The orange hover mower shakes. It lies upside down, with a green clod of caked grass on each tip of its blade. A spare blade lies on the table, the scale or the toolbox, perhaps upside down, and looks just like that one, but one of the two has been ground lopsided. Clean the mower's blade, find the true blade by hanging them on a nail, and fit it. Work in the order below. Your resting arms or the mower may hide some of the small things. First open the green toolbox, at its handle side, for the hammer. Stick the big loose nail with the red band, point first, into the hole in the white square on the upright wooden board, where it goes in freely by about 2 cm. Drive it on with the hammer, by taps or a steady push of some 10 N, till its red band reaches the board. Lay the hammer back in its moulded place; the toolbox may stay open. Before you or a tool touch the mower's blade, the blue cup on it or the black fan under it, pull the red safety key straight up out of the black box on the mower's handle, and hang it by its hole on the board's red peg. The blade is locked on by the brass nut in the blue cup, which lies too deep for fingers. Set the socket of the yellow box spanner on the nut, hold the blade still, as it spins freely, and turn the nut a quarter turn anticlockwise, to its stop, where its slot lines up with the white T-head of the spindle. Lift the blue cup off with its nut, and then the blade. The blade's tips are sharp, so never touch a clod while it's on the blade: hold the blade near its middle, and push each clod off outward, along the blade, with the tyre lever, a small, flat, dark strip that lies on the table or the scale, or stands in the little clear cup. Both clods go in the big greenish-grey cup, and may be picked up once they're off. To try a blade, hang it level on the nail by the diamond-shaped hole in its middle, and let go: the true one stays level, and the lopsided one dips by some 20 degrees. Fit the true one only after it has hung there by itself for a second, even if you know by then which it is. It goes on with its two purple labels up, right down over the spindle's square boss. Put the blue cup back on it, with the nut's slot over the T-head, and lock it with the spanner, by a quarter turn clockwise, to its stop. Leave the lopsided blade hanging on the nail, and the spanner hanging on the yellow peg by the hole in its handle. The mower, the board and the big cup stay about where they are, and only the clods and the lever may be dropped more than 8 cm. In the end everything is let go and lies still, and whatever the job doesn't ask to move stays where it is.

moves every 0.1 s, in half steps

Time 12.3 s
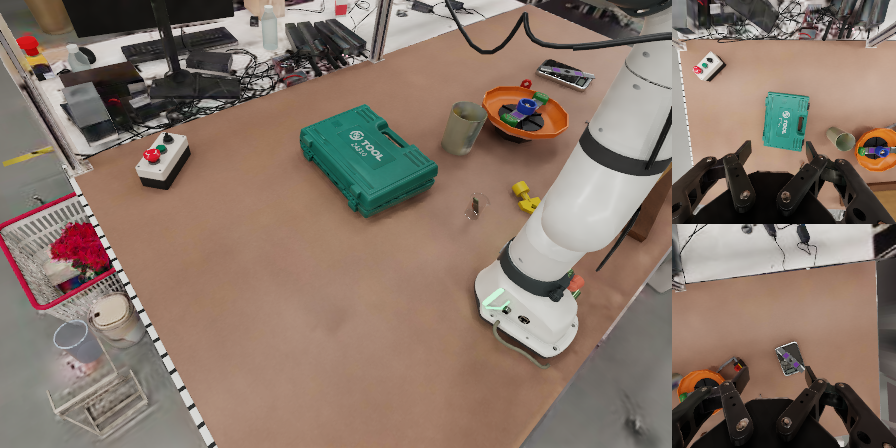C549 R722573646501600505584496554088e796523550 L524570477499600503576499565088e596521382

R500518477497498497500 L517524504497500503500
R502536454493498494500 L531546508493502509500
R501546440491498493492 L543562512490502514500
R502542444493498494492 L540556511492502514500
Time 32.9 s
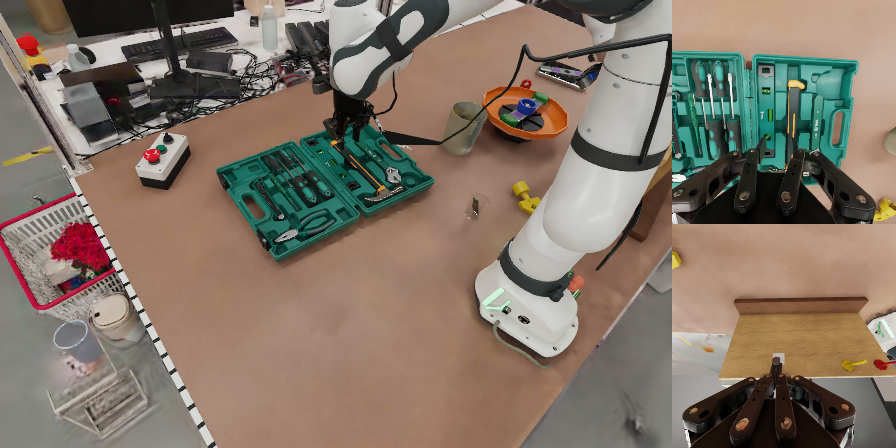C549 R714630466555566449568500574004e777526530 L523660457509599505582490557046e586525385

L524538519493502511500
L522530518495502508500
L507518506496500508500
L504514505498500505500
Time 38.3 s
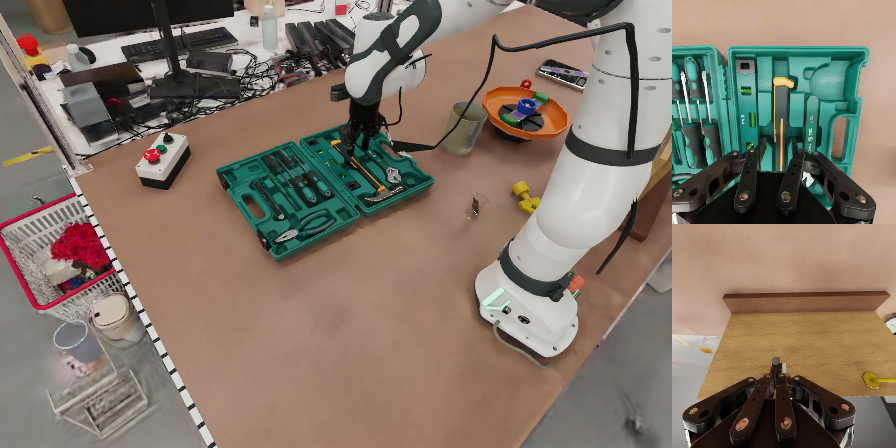C549 R721640458555566449568500573004e777527528 L530669462500600500582500557046e585528392

hold
hold
R500498500499500498526 L500524500
R500498500499498498526 L500550500
R500500500499498498524 L500558500
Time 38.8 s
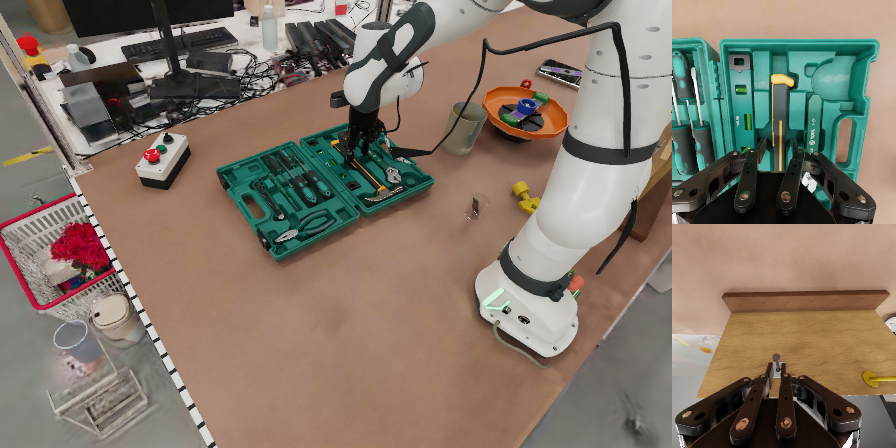C549 R721640458555566449568500574020e777527528 L531676462501600500583500556046e583530394

R498502501500500500514 L498544501
R487482511500500500505 L497526499
R474462522 L499528498
R468448540502502499500 L498520501501500502460
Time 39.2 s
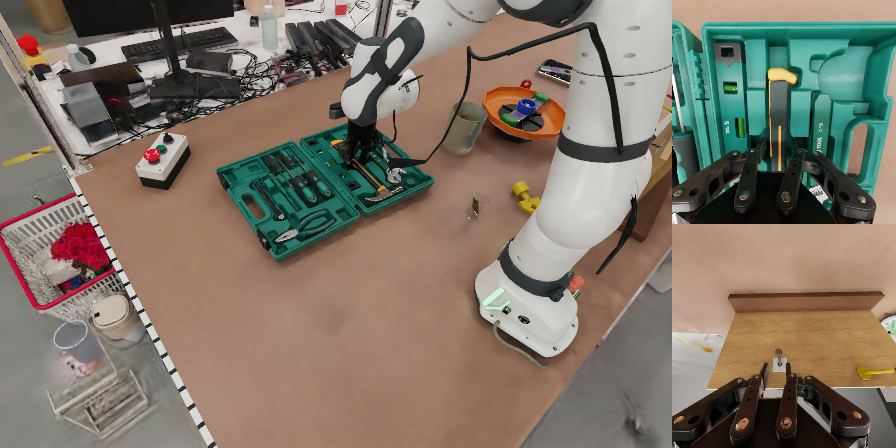C549 R718635460555566449568500573030e778526528 L531683462501600500583500556045e579533397

R471456547504504500500 L499506503501500502460
R479478559507510502508 L498494501500500500460
R482490566509514501508 L501496497498500501467
R487498569509514501505 L501498497498500501470
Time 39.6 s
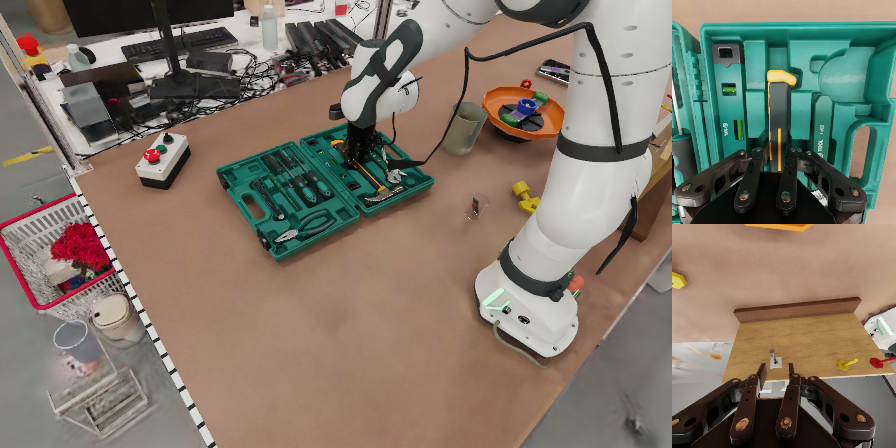C549 R713630473550569448574497567038e782524529 L530683462500600500583500556030e579534398

R488500566510514503508 L501498497498500501470
R488502566510516503508 L501498497500500500470
R488504571510518503506
R492504548507510502500
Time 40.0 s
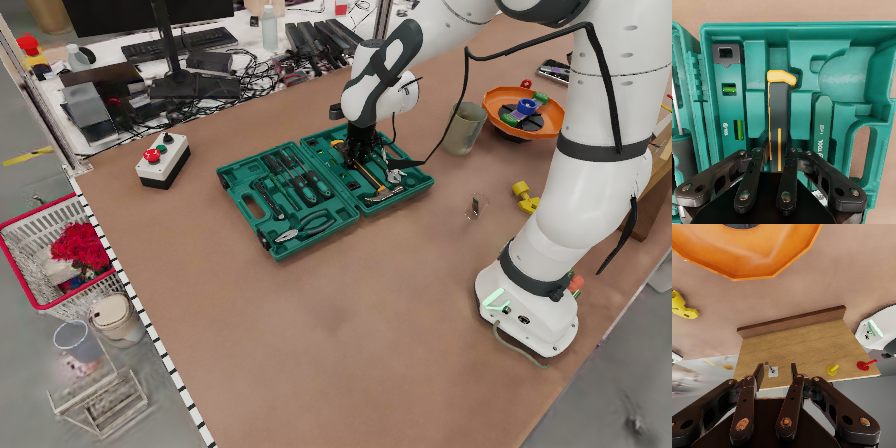C549 R710630486542573447582495557046e787522530 L530683462500600500583500556031e579534398

R491504546507510502507 L501490497
R490504553509514501507 L501482497
R488506577510518503505 L500476500
R494504551505510502500 L500482500
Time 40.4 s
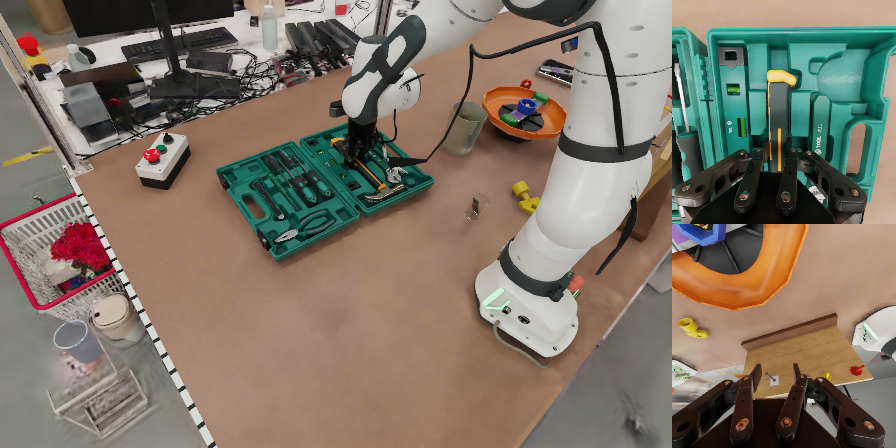C549 R708631498536577447587493548054e789521531 L530681462499600500583500556031e580532396

R492506541505510502505 L502484499
R490508553507516502505 L502482499
R488510577508520504500 L502476499
R494506551505512502500 L502482499
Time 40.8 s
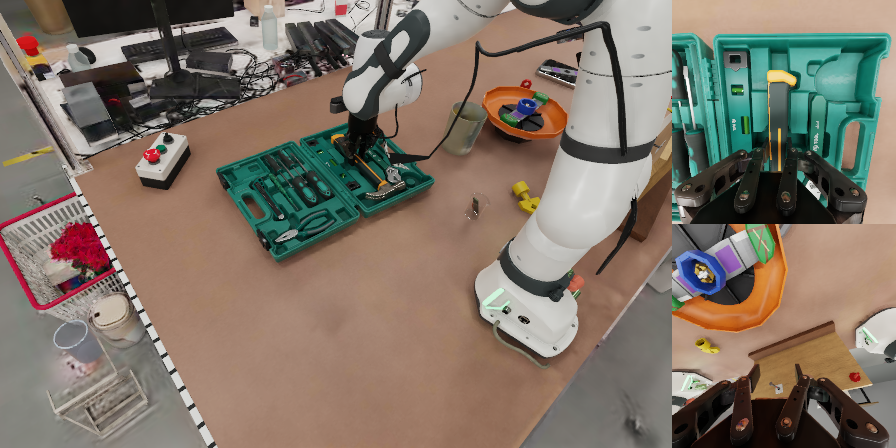C549 R705632510528579446592493537059e791521532 L530678462499600500583500556031e582531395

R492508541505510502500 L502480499
R489510551507514502500 L500472500
R488514577507518502500 L500460500
R493510550503512501500 L502472499
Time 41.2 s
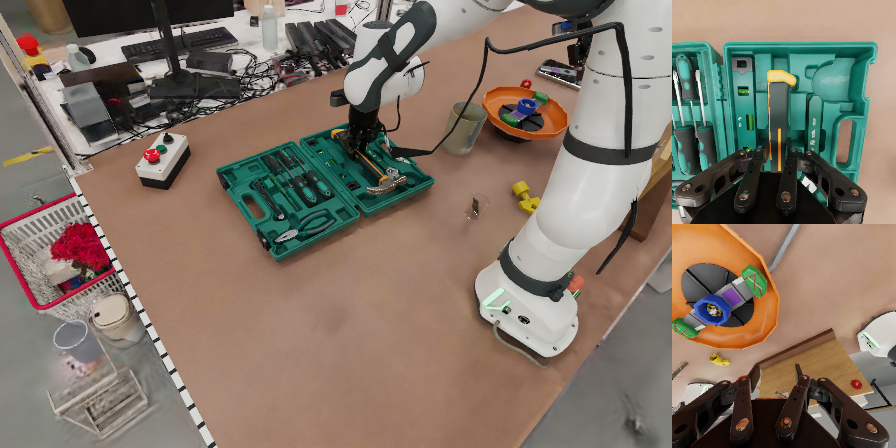C549 R703634521521582447596493527059e792521533 L530673462499600500583500556031e584529393

R490510542503512501500 L502470499
R487514552504516500500 L502460499
R487516573505520502500 L500440500
R492514548503510501500 L502456499
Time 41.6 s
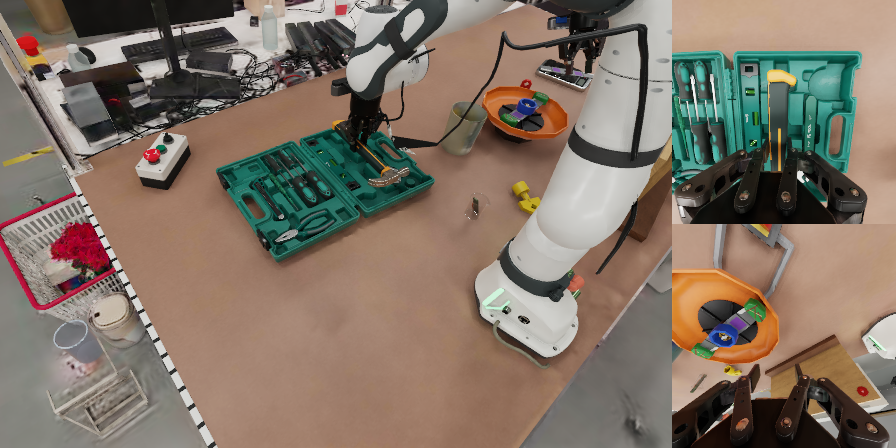C549 R701636533514583447599493515059e792521536 L530665462499600500583500556031e587526389

R489512540503510501500 L502474499
R485514552503516501500 L502480499
R486518576503520503500 L501466502
R492514548501512502500 L503470501
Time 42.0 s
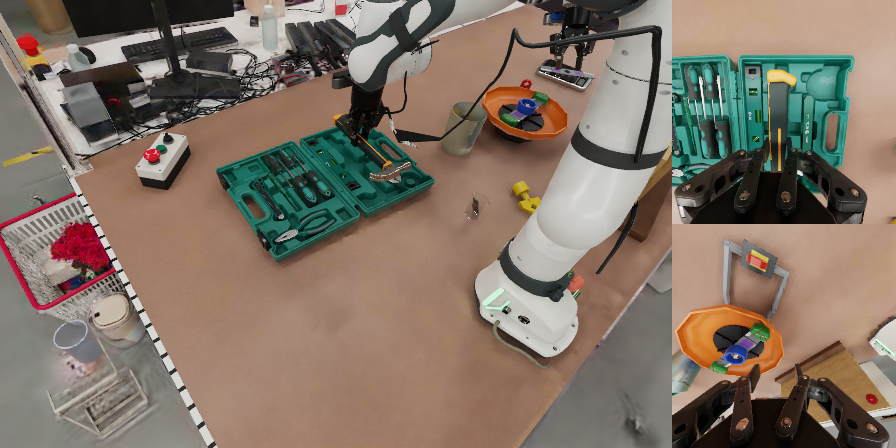C549 R699639544507585447600494503059e791522539 L530660462499600500583500556031e589525387

R489518538503512501500 L502486499
R486522548503518501500
R488532571501520504500
R493522545499512503500 L500496504
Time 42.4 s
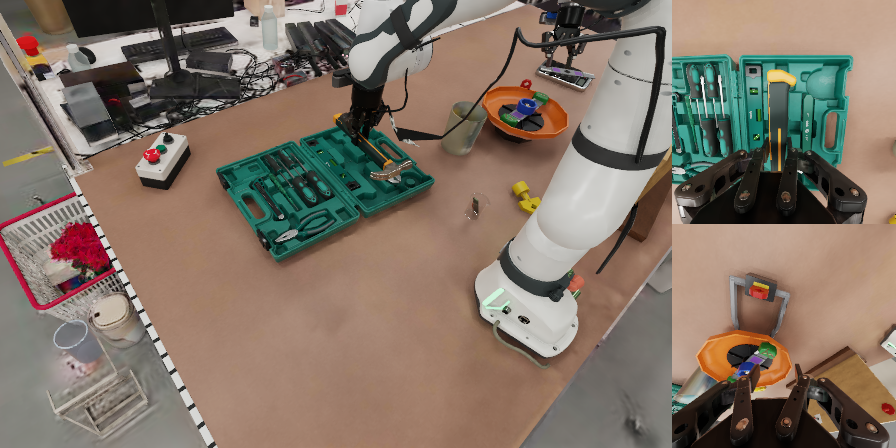C549 R697643555499585448600496491059e789523543 L530660462500600500583500556031e590524387

R488522536501512502500 L499496503
R484528544503518501500
R486544565501522504500
R492532541499512503500
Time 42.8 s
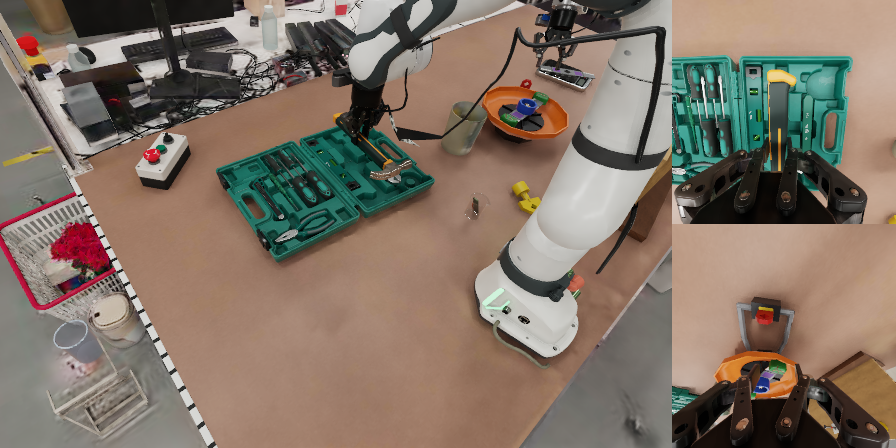C549 R695650565491586449598497478059e786525547 L530659462500600500583500556031e590524387

R490528531499510503500
R488528530501514502500
R491538540501514502500
R495534532499510503500
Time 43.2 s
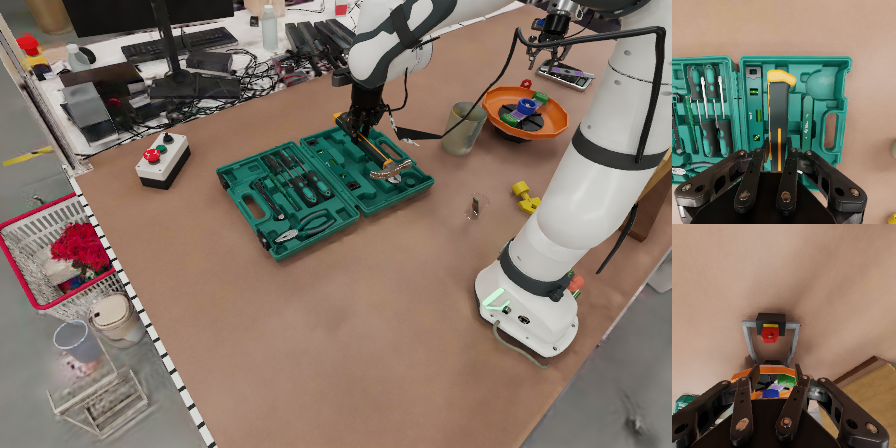C549 R693656571485585450595499469059e784527551 L530659462500600500583500556031e590524387

R492518520499508503500
R496514517499506503500
R497516514500504500500
R496518512500504500500
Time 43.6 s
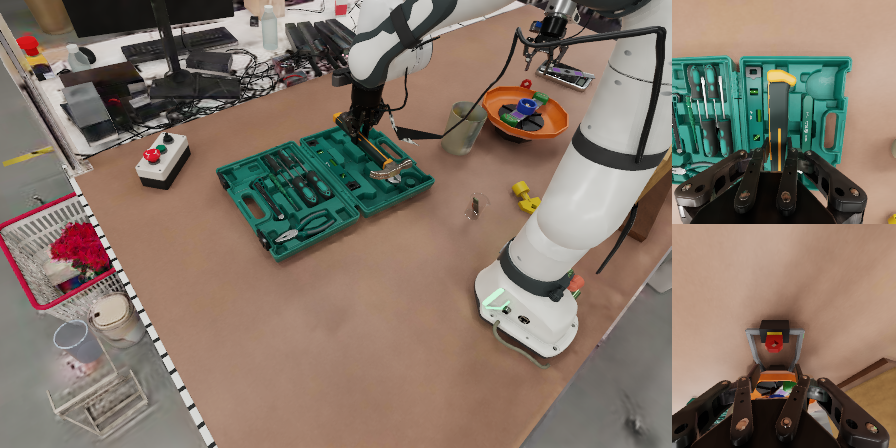C549 R692659575482585451594499465059e783529554 L530659462500600500583500556031e590524387

R496514512500504500500
R498512511500504500500
R498512511498504501500
R495514510499504503500
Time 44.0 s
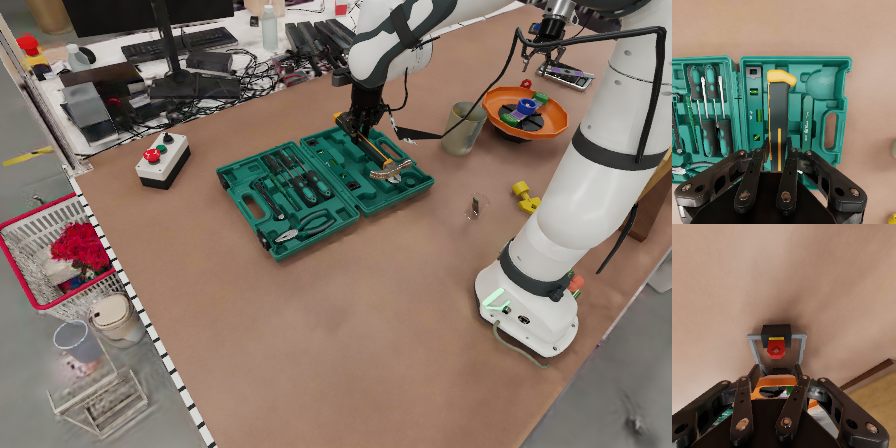C549 R692661577480585451592499462059e782530555 L530659462500600500583500556031e590524387

R496510508
R499504503
hold
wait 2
L526486505501504497490
